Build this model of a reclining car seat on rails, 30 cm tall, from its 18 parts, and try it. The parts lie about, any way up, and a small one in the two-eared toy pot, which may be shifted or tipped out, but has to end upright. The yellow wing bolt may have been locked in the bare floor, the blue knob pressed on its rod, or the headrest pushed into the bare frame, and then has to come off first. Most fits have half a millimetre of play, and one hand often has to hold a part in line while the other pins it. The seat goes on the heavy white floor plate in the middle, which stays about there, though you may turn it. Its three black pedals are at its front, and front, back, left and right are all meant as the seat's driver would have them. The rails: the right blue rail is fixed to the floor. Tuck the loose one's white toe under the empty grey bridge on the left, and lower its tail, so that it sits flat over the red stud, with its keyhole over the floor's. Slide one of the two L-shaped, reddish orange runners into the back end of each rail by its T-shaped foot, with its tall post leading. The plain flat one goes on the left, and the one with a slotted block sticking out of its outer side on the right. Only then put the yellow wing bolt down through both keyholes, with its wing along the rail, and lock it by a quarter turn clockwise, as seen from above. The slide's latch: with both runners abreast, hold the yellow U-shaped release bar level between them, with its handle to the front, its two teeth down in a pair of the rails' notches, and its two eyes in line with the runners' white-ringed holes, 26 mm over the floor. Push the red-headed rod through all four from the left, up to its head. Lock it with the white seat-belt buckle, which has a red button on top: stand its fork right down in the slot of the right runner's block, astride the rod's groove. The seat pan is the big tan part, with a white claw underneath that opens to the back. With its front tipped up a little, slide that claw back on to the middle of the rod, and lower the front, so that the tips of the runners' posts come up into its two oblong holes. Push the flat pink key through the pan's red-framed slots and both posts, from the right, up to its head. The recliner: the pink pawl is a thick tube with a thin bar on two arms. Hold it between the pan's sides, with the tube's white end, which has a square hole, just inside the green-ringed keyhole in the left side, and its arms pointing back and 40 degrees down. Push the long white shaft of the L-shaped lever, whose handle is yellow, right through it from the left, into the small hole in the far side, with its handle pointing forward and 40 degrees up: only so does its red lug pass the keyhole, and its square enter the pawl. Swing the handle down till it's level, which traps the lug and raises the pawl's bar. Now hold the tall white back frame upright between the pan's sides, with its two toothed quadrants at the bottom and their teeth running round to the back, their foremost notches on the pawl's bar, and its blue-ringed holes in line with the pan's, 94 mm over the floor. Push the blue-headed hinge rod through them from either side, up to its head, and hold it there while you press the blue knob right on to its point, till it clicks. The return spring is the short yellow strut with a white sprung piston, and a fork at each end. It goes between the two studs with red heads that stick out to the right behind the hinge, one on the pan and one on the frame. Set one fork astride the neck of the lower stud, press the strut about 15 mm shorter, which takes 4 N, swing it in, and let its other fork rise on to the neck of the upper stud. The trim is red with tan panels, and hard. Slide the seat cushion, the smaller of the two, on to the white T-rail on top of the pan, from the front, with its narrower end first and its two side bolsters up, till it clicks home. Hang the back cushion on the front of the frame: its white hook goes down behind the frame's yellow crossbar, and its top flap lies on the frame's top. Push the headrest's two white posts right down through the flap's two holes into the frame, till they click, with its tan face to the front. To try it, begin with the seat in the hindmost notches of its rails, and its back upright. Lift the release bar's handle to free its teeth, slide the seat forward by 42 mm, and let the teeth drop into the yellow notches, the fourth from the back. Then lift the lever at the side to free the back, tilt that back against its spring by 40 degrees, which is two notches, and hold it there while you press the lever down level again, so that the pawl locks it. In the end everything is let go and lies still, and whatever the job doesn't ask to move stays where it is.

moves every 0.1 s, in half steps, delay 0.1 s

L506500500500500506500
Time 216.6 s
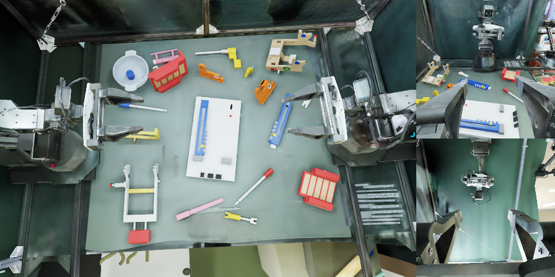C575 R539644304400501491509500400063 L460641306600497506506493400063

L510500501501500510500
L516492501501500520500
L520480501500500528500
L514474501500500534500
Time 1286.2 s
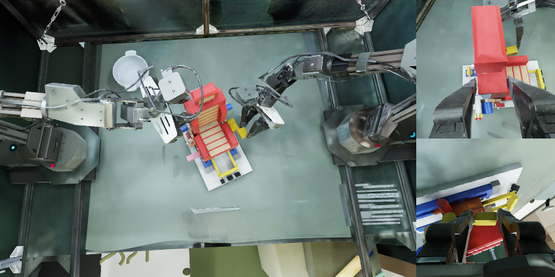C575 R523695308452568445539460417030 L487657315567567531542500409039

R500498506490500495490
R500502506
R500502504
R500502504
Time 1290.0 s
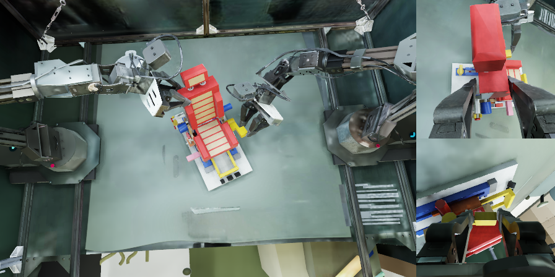C575 R523695308454566441539456419030 L483658323577563511539468414039

L488510529481498491500
L486514531477498491500
L486516531473496488500
L488516529471496488500
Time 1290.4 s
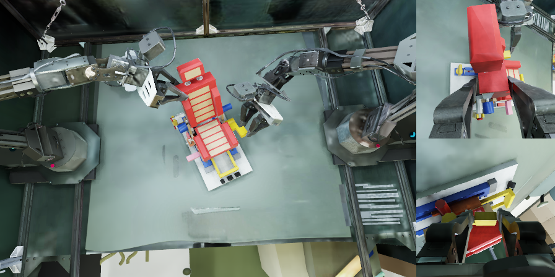C575 R523695308454566441539456419030 L480659328580559504536457417039

L493514520476496493500
L495514518480498493500
L495516516482500493500
L495518518482498495500
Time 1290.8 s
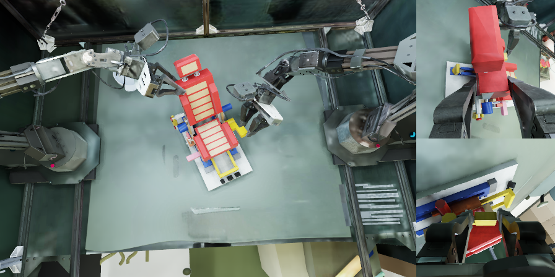C575 R523695308454566441539456419030 L479660331584555498534445424039

L495516516484498495500
L495516512484500495500
L495514510486500495500
L495516512488500495500
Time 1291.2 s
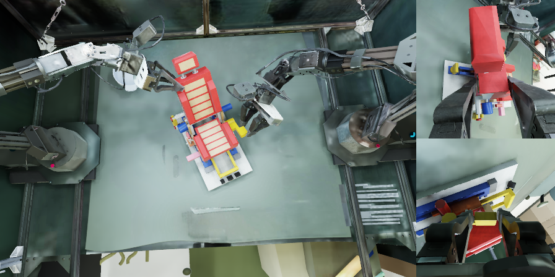C575 R523695308454566441539456419030 L478662334585552494533438429039

L495514512488500495500
L498512508490500497500
L500508504494500498500
L500508500
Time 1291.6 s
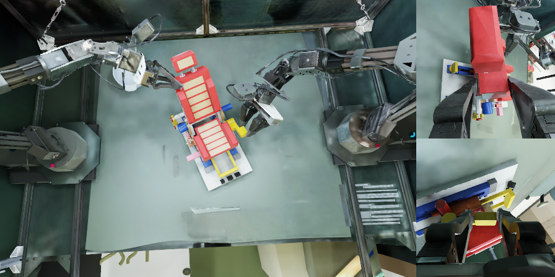C575 R523695308454566441539456419030 L477663335587549492531434432039

L500506500
L500508502
L500506502
L500508502
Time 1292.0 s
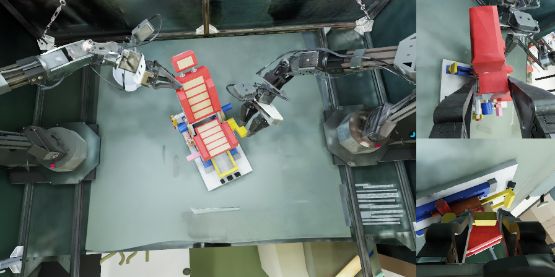C575 R523695308454566441539456419030 L477663335587549492531434432039

L500508502
L500508502
L500508502
L500506502
L500506500
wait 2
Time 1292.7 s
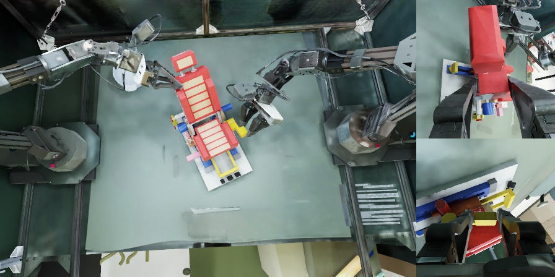C575 R523695308453566441539456419030 L477664335587549492531433432039

hold
R500502500504502502490
R502504500506502504490
R502508500514502507490
R502510498518502507490 L500498500
R502510498520502507490 L500498500502500502500
R502510498518502507490 L500500498
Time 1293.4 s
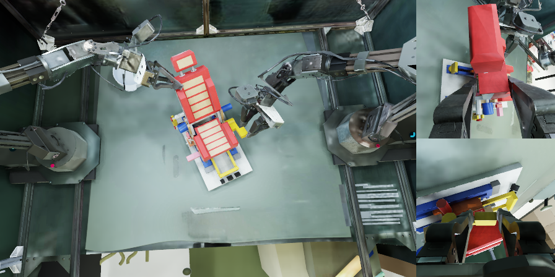C575 R523696308451569447541465416030 L477664335586550491531434432039

R502510498517502509490
R502510498517502509490 L502494498
R500508500517502509490 L502494498
R502508498516502507490 L502494498
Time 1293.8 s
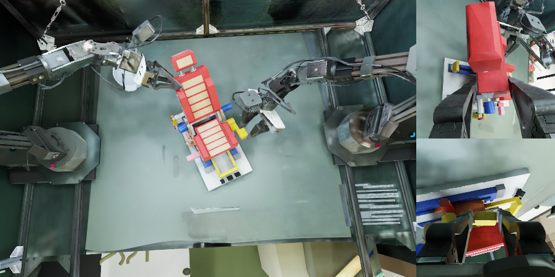C575 R523698308447571454542476413030 L477664335586550492532434432039

R502508498516502507490 L502494498
R502506498516502507490 L502492498
R500506498516502507490 L502494500
R502506498514502507490 L502494498
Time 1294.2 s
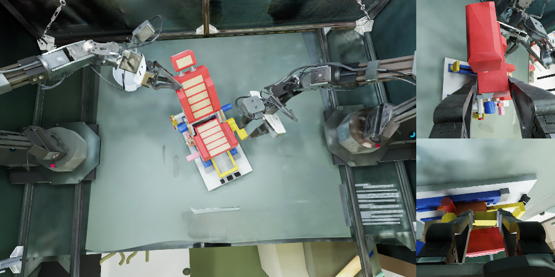C575 R523699308444573462543486411030 L477664335586550492532434432039

R502506498514502507490 L502494498
R502506498514502507490 L502492498
R500506498516502507490 L502494500
R500506498514502507490 L502494498
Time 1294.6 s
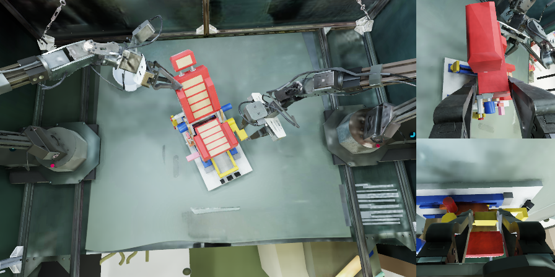C575 R523701308440574468543496410030 L477664335586550492532434432039

R502504498512502507490 L502492498
R502502498510502505490 L502494500
R504500496 L502492498
R504500496 L502492498
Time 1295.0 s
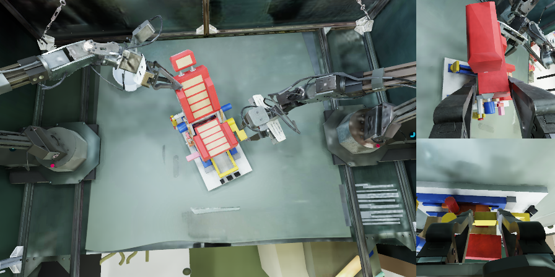C575 R523702309438574473543503410030 L477664335586550492532434432039

R504498494 L502494498
R504498496 L502494500
R504498496 L502492498
R504498496 L502494500
R504498496 L502492498
R502496496 L502492498
R502498496 L502492498
R502498496 L502492498
R502496496 L502492498
R502498496 L502494500
R502498496 L502492498
R502496496 L502494500
R502498496 L502494498
R502496498 L502494500
R502496496 L502492498
R502498496 L502494500
R504498496 L502494500
R504498496 L502492498
R502498496 L502494498
R502498496 L504490496504502500521
